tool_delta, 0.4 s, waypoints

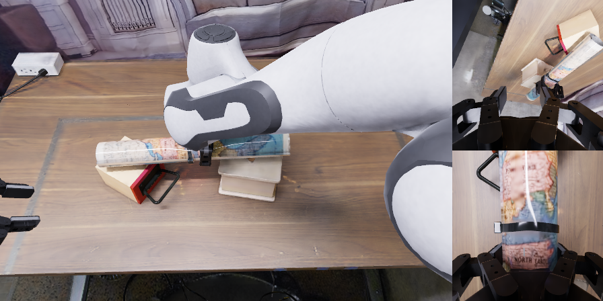R -53 657 454, -10 99 -2, -3 2 100, 56. L -295 439 203, 63 71 32, -45 0 89, 45. Camera 792, 0 82 57, 100 0 0

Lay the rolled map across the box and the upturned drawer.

R505507505499500500461 L500500500500500500499
